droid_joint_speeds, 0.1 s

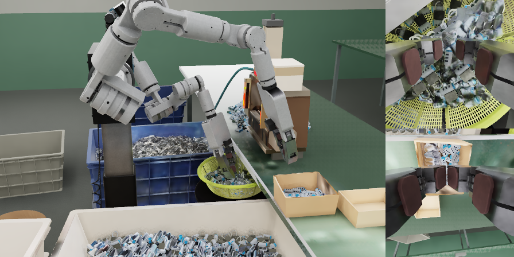R joints 57 64 -63 -83 -39 -56 21, 595 -517 177, 34 8 -94, -1 100 8, 17. L joints -120 -115 159 -87 -5 102 -41, 506 -84 -86, 32 -22 -92, -58 -81 -1, 36. Camera 84 -1769 769, 13 93 -34, 99 -14 0

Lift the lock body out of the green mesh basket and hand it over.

[0.00, 0.00, 0.00, 0.00, 0.00, 0.00, 0.00, 0.84, -0.15, 0.05, 0.06, 0.02, -0.21, -0.03, -0.14, 0.68]
